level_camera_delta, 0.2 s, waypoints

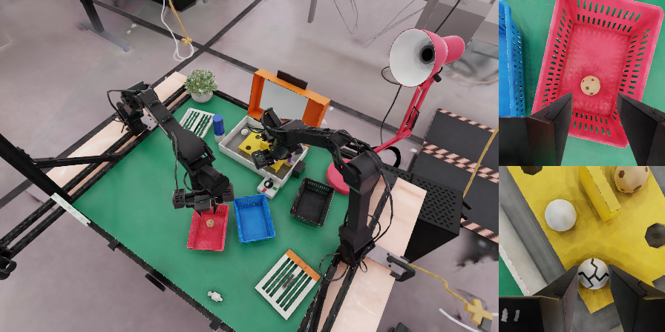R 89 864 604, -13 95 28, 90 0 43, 25. L -130 821 378, 5 95 -31, -99 1 -14, 37. Camera 914, 0 83 55, 100 0 0

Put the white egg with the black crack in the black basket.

R501485498500500500495 L500500500500500500501
